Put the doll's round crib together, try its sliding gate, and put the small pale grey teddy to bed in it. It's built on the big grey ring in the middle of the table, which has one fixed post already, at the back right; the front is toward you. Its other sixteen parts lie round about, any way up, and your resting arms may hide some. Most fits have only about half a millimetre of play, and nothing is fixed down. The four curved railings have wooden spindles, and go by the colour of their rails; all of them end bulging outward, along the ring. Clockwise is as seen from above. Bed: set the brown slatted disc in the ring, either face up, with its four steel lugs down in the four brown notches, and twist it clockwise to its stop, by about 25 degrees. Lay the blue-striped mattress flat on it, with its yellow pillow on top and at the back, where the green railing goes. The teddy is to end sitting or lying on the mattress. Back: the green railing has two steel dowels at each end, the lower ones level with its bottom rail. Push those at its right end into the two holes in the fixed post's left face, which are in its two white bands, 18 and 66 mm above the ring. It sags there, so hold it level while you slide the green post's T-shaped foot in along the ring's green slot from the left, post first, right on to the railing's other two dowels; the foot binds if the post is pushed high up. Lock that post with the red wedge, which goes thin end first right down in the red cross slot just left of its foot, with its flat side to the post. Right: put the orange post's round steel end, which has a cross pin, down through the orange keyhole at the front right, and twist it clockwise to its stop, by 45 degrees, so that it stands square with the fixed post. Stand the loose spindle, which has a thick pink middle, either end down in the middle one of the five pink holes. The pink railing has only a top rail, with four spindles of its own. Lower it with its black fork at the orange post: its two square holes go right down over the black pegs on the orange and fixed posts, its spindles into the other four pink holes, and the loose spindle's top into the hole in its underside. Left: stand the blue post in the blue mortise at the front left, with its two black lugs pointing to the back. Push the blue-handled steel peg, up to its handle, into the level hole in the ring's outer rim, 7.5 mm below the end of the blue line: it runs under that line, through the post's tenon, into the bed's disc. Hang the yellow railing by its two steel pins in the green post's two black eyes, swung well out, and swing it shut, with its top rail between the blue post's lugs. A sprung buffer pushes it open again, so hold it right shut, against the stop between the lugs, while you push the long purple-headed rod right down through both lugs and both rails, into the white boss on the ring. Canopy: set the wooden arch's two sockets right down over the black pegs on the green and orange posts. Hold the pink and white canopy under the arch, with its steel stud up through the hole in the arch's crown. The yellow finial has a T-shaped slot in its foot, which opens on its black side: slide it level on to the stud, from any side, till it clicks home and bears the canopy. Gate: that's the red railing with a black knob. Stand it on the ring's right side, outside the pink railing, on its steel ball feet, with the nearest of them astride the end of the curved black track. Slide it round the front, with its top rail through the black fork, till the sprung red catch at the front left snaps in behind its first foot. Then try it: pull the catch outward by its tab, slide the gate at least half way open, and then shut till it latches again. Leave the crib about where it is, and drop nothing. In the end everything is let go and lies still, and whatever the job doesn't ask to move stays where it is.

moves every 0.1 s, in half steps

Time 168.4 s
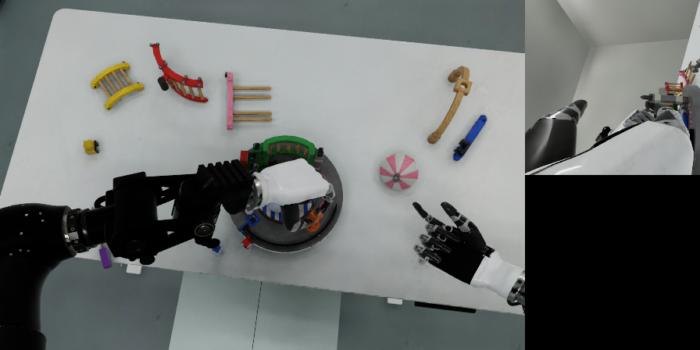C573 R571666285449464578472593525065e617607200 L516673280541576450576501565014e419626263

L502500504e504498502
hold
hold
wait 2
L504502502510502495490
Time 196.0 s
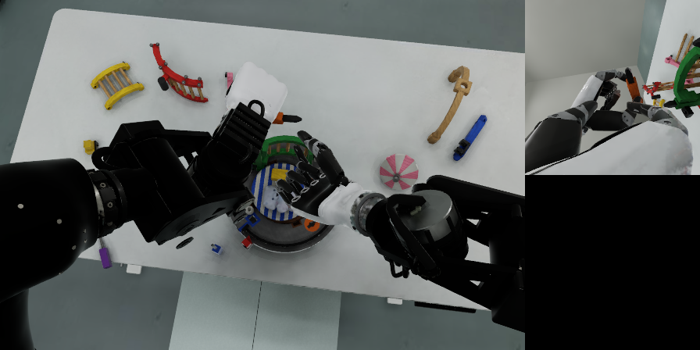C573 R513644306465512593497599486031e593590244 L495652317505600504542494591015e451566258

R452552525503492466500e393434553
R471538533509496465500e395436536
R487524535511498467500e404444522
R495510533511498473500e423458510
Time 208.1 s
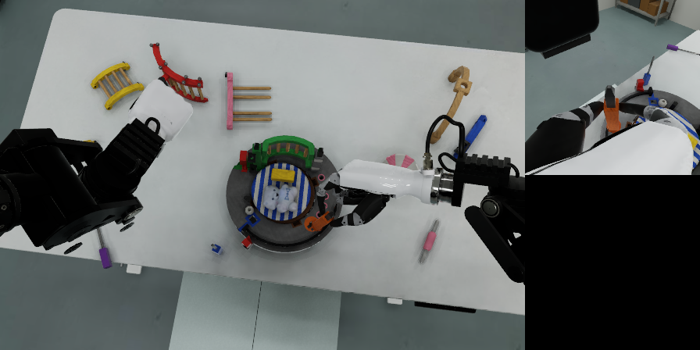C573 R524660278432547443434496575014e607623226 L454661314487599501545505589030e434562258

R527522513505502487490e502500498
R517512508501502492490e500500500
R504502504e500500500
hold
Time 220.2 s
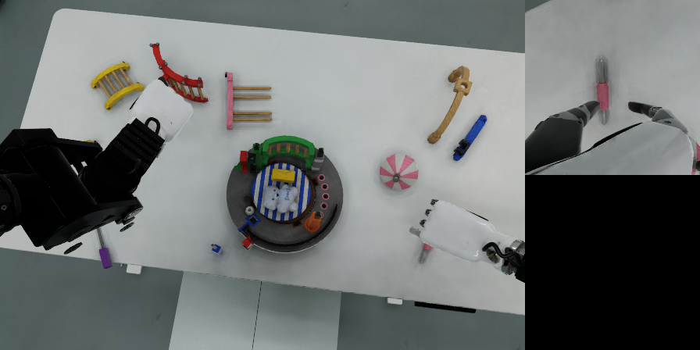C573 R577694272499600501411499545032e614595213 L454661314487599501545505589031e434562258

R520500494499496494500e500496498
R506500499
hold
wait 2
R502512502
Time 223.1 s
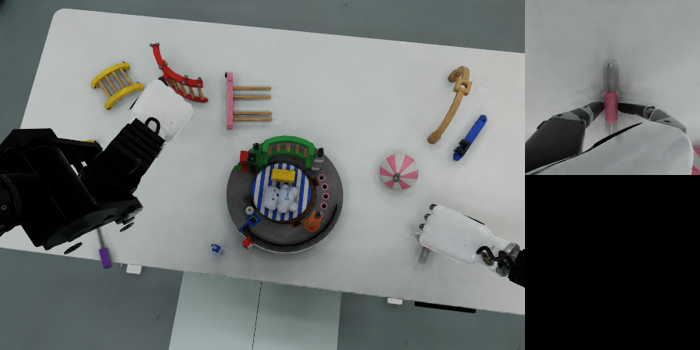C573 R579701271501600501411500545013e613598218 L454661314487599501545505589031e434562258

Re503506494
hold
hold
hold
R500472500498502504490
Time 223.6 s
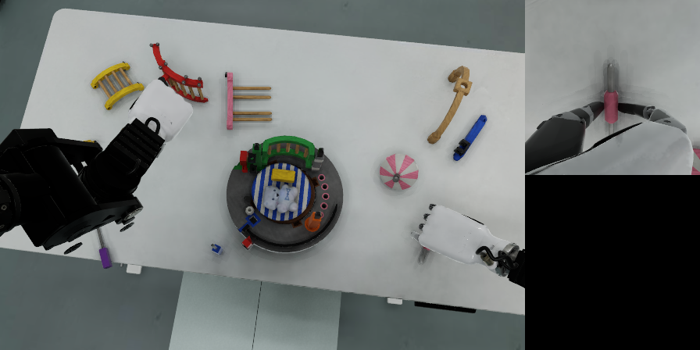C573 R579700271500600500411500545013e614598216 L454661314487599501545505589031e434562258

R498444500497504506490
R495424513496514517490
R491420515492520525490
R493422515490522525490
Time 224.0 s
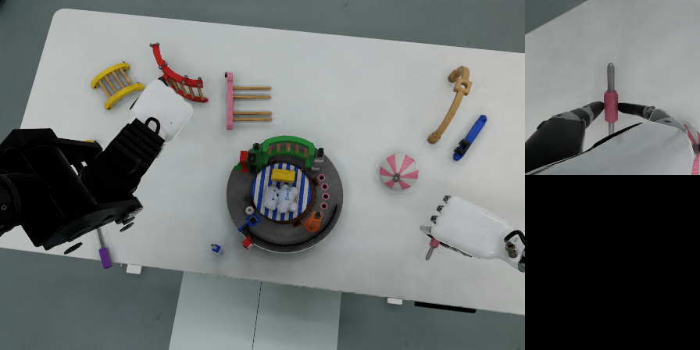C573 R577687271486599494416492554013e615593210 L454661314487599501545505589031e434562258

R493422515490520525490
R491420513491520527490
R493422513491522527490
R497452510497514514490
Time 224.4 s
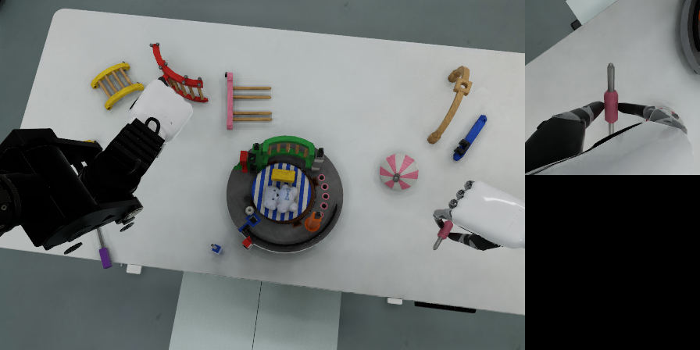C573 R575672273468594489428483567013e615591204 L454661314487599501545505589031e434562258

R501482506
R500496502
R500496504
R500496504
R500498504
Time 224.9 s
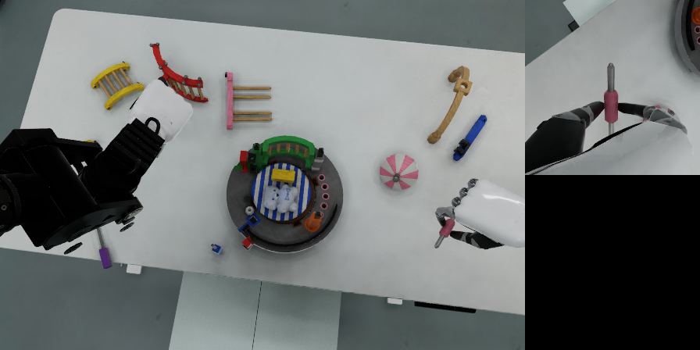C573 R575671274467594490428482567013e615591203 L454661314487599501545505589031e434562258

hold
hold
R494500505498500502490e501502506
R479502510497502508490e500506516
R456506518494504517490e499514528
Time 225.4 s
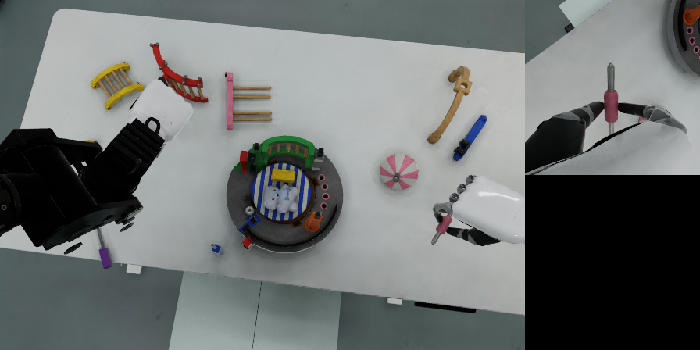C573 R573670276463592490430479569013e615592205 L454661314487599501545505589031e434562258

R434510527490508525490e498524540
R415514530485512534490e499538546
R398518530480516540490e497554551
R388520527475520549490e493570547
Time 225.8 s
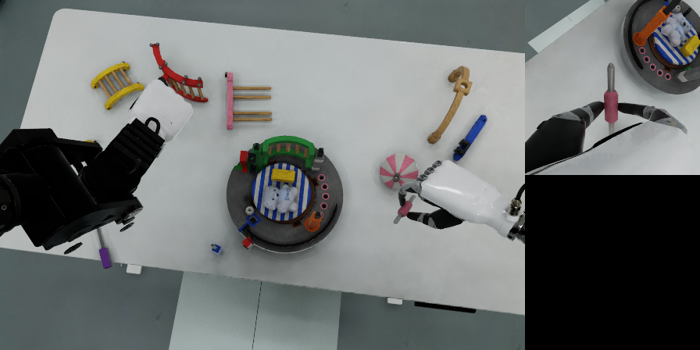C573 R556671284439578487445470578013e614600213 L454661314487599501545505589031e434562258

R384522523471522557490e490584541
R390520521466526562490e485596532
R399520520462530562490e481600516
R417516518462534562490e478600500
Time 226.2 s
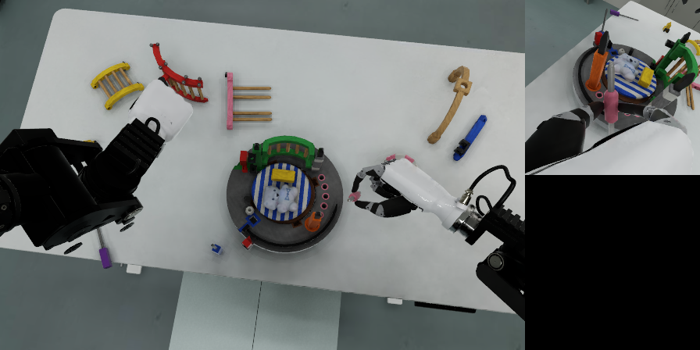C573 R536672291410542490477473593013e612618218 L454661314487599501545505589031e434562258

R435516514462534560490e477596488
R455518512463530554490e474586480
R473516511468526545490e476572476
R485514510477522534490e480552478
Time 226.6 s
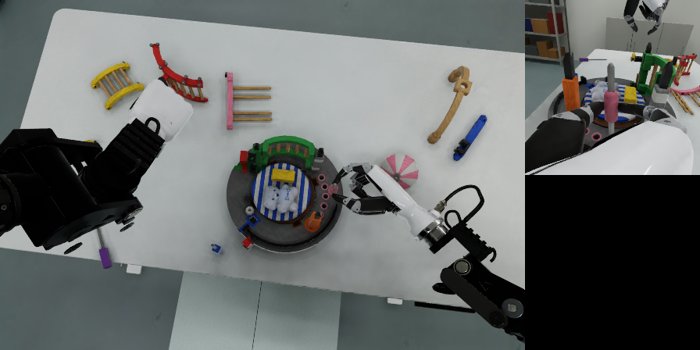C573 R530674295400507504504492600013e608633215 L454661314487599501545505589031e434562258

R492510505486514519490e486532485
R496506500493506509490e493514493
hold
R496500498
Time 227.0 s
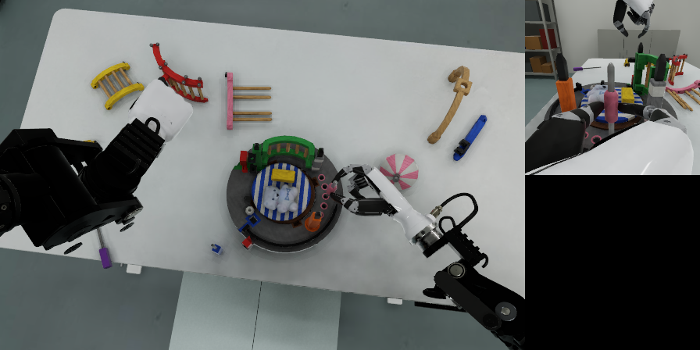C573 R529675295400502509509497600013e606636213 L454661314487599501545505589031e434562258

R496500498
R496500498
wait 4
R500506500
R500512500498498498490
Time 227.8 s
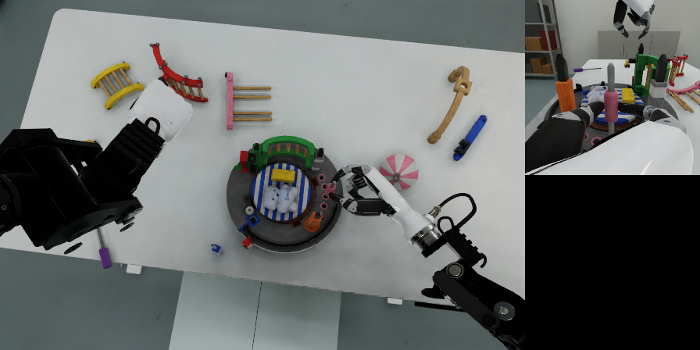C573 R529675295400501508508497600013e606637213 L454661314487599501545505589031e434562258

R500512500
R500510502
R500510502
R498510500
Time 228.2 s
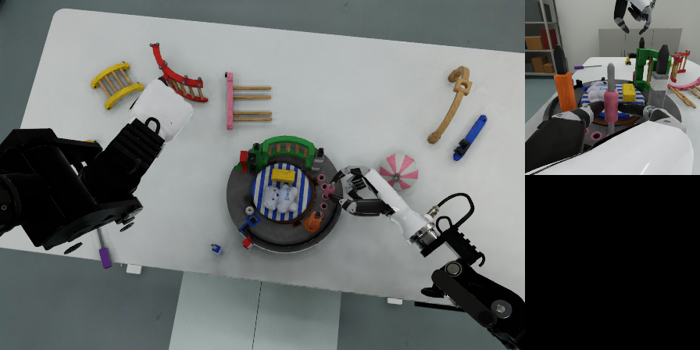C573 R529677295400502508508498600013e605637214 L454661314487599501545505589031e434562258

R498510500
R500514500
R500516500
R500512500
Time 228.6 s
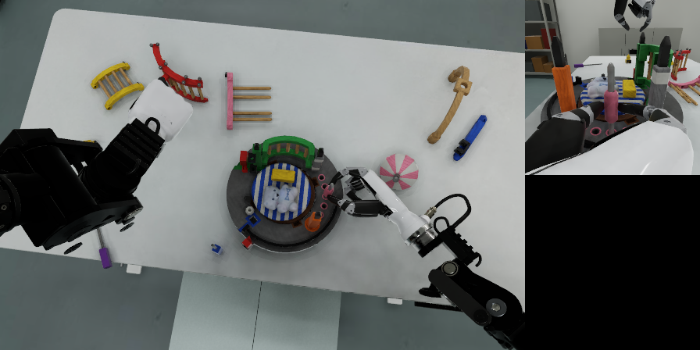C573 R529680295400502508508498600013e604639214 L454661314487599501545505589031e434562258

R500504500
hold
hold
R502502500498500500525
R502502500498500500525
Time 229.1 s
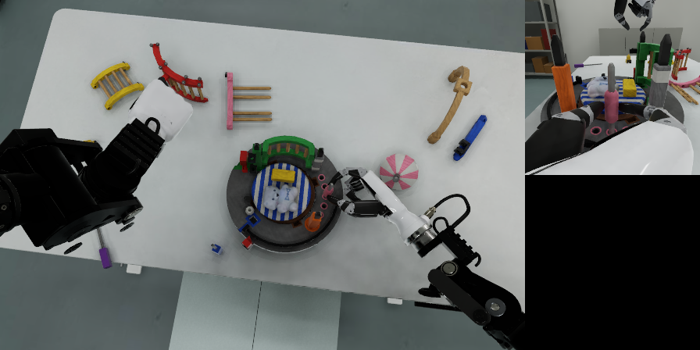C573 R529680295400501508508499600020e604639214 L454661314487599501545505589031e434562258

R502502500500500500517
R502502500500502500505
hold
hold
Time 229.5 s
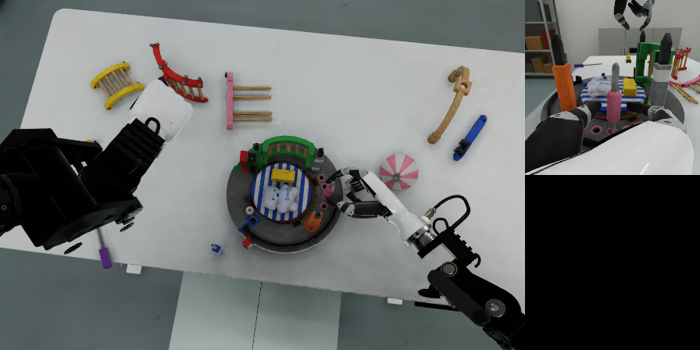C573 R529680295400501508508499600028e604639214 L454661314487599501545505589031e434562258

hold
R504486500
R508472499
R514460499
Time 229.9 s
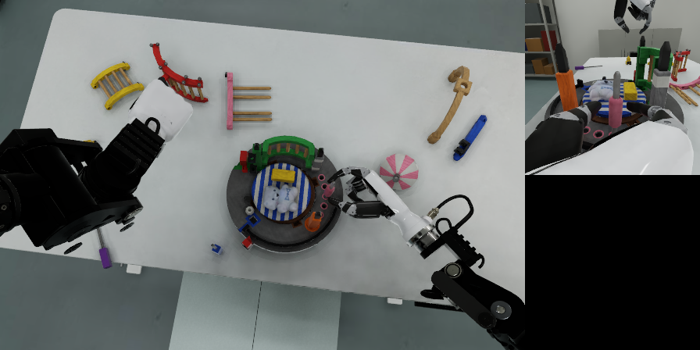C573 R529677295400501508508499600028e606636213 L454661314487599501545505589031e434562258

R518454498500502500500
R530446479492508505500
R541442464485514510500
R531468473490508505500
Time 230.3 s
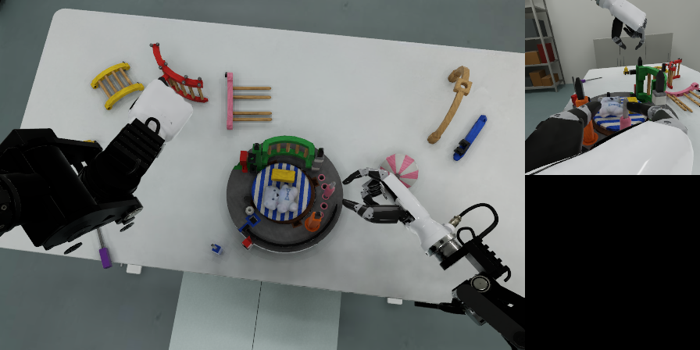C573 R535667291401497514514506599028e611629207 L454661314487599501545505589031e434562258

R513492489
R502498498
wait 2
R540508502492508505500e506490483
R615518503477522514500e514476458
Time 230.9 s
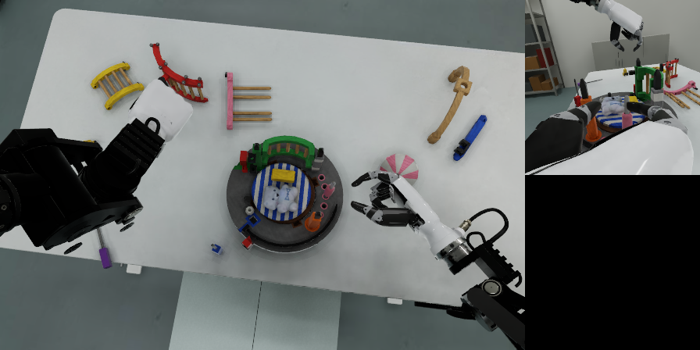C573 R541667290402494518517512598028e613627204 L454661314487599501545505589031e434562258

R639522502475526514500e513470452
R582514498488516505500e507482473
R522504498
hold
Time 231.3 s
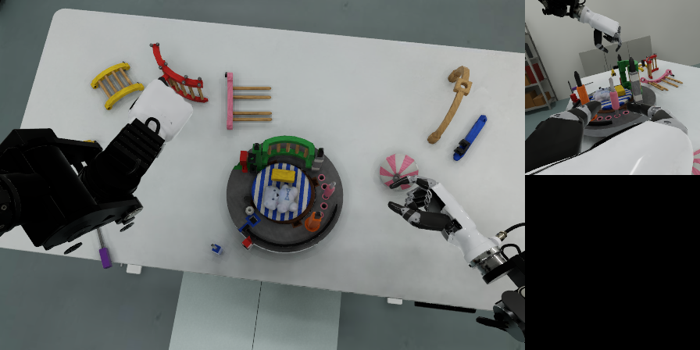C573 R555669290404492527525520595028e614623199 L454661314487599501545505589031e434562257

hold
hold
L504488498500504502519
L510478497500508502519
L512470497502512504528
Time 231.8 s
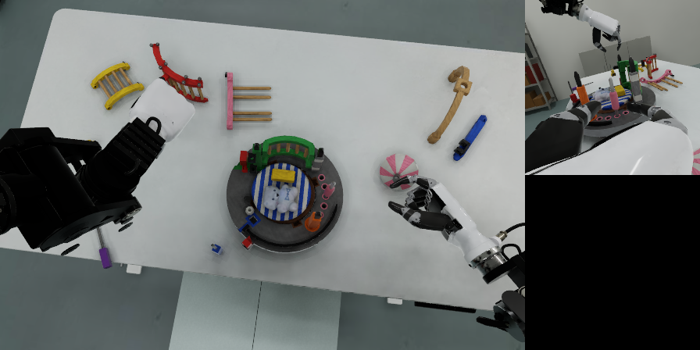C573 R555669291404492528525520595028e614623199 L455658313485599501548506588050e434561256

L512470497502510504521
L508480497502506502511
L504490502
hold
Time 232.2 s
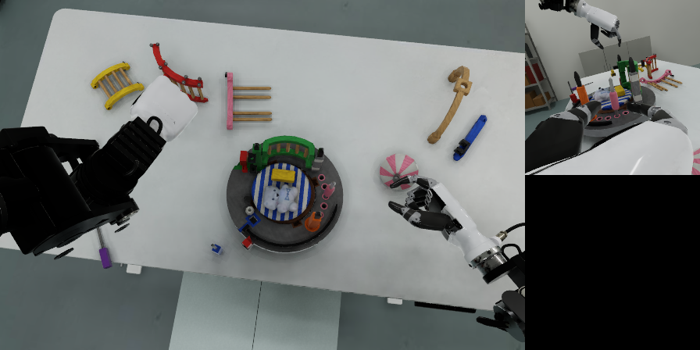C573 R555669291404492528526520595029e614623199 L456656313484599502551506586063e434559255

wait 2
L511502493500508502500e502500500
L545510471501526510500e506504503
L587516445506548516500e513510509
L611518425508562517500e519514512
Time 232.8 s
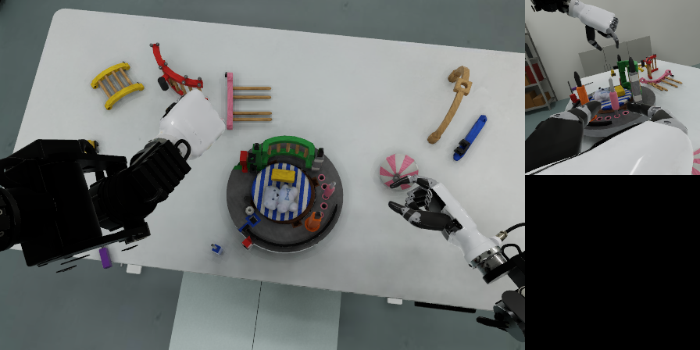C573 R555669291404492528526520595029e614623199 L468656306479597512570507571063e435560255

L618512416511566513500e521514512
L605502423513558507500e519512510
L567502443508538503500e513510507
L526504473502514502500e504506504
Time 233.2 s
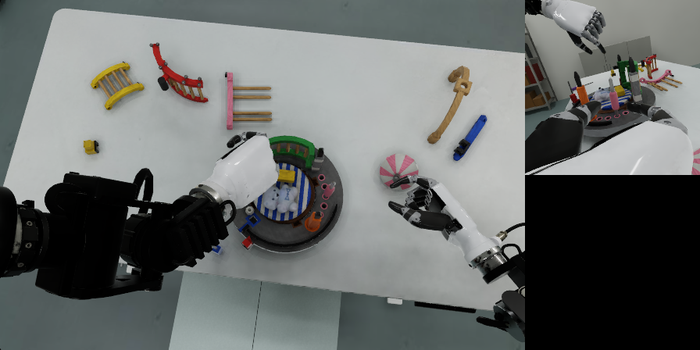C573 R555669291404492528526520595029e614623199 L485656295481595526590506543063e438561257

L503504492
hold
hold
hold
L502504502500502500500e500504502
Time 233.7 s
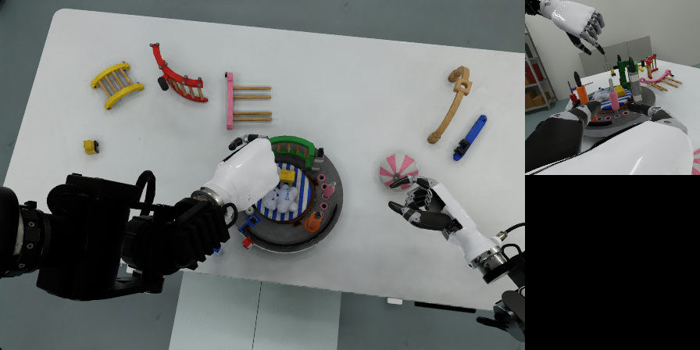C573 R555669291404492528526520595029e614623199 L486657294481595526590506543063e438562257

L511506505502508498500e499512508
L521512512506514497500e498522516
L528520515506518497500e498534524
L534528517508522495500e497542528
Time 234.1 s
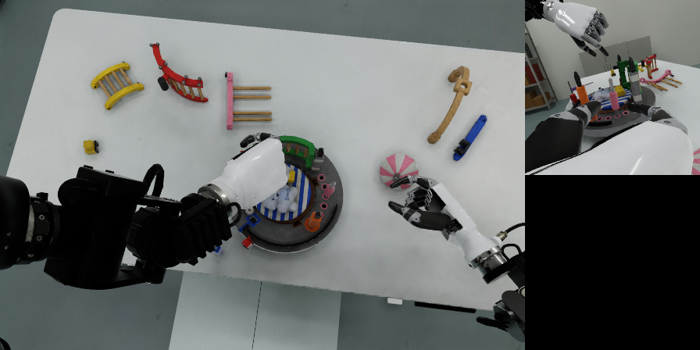C573 R555669291404492528526520595029e614623199 L490659297486593533595503532063e437567261

L536534517508526495500e495550531
L535542513508528497500e493558531
L533546509510528497500e493562529
L526552503510528499500e493564527
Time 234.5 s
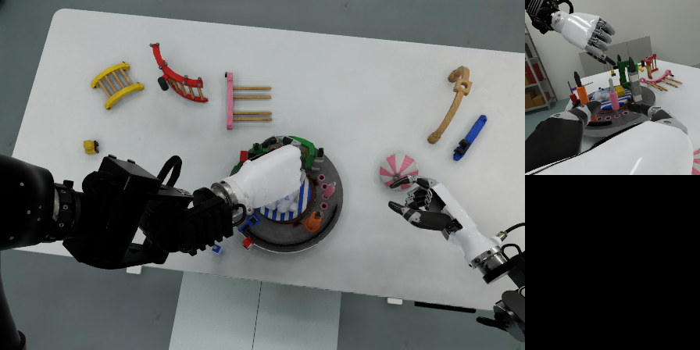C573 R555669291404492528526520595029e614623199 L498666300497590543599499511063e436577266

L522554500508526499500e492564523
L518552496506526499500e490560519
L511550493506522501500e491554515
L507544491506518501500e493546511
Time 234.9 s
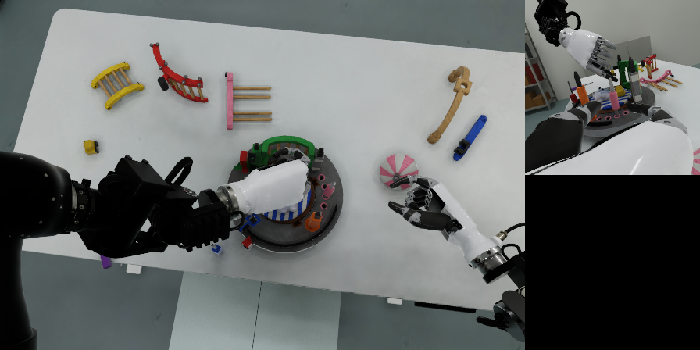C573 R555669291404492528526520595029e614623199 L501675301505587549600499492064e434588269

L505536491504514502500e495536507
L501522494502508502500e496522504
L500510496e498510502
hold
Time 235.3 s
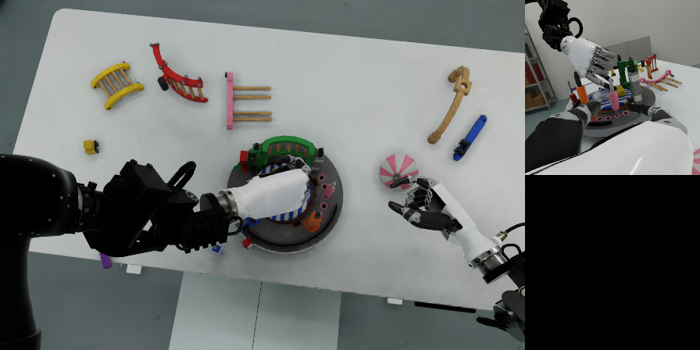C573 R555669291404492528526520595029e614623199 L501678300507587550599500487064e434592270

hold
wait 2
L500506504
L501510506
L501512506
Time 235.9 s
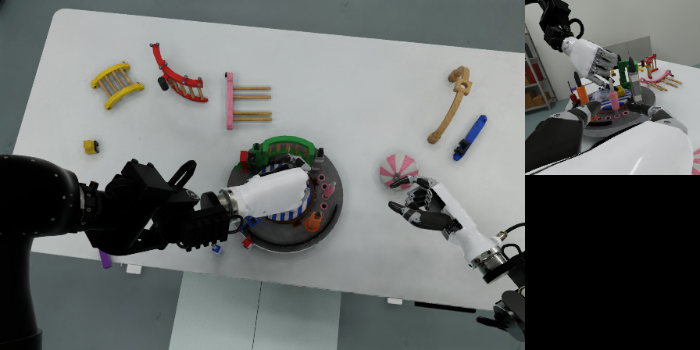C573 R555669291404492528526520595029e614623199 L501680301507586550599500487064e434593270

L500512504
L500510504
L502510502
L500510502
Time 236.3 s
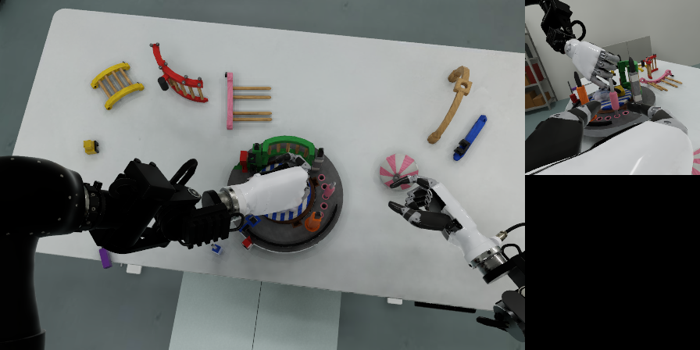C573 R555669291404492528526520595029e614623199 L502681302507586550599500487064e434595271

L500508500
L500506502
L500508504
L500510504
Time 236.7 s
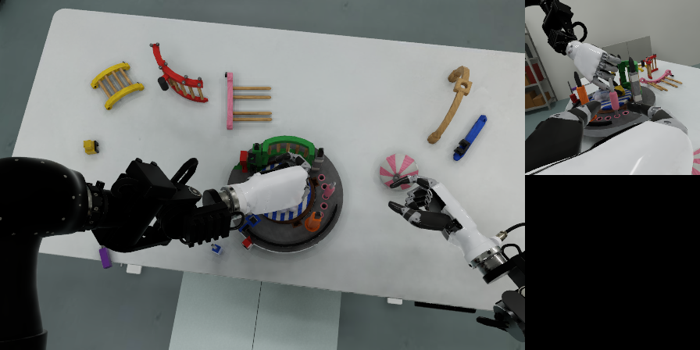C573 R555669291404492528526520595029e614623199 L502683303507586550599500487064e435596271

L500510502
L500510502
L500508502
L500506502
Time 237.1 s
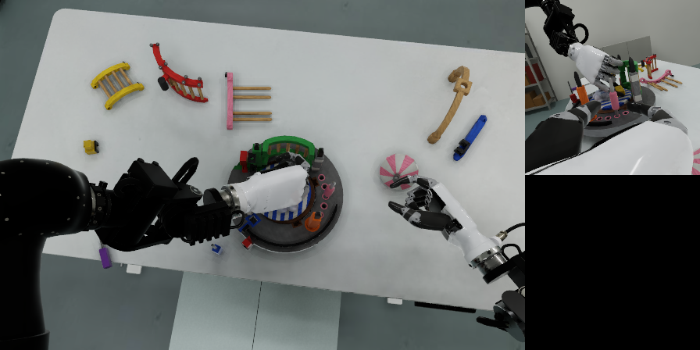C573 R555669291404492528526520595029e614623199 L502684303507586550599500487064e435597271

L502506502
L500504500500500500460
L500504498500500500460
L500502498500500500460
